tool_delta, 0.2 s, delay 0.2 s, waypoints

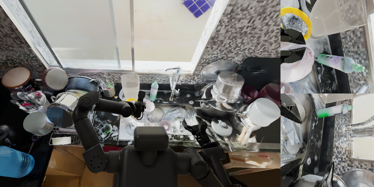R 410 1168 514, -18 35 92, 98 1 19, 95. L 34 1143 618, 13 75 65, 97 3 -24, 8. Camera 1413, 2 85 53, 100 -2 0

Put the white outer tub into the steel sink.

R499500500500500500499 L491513523504497502492
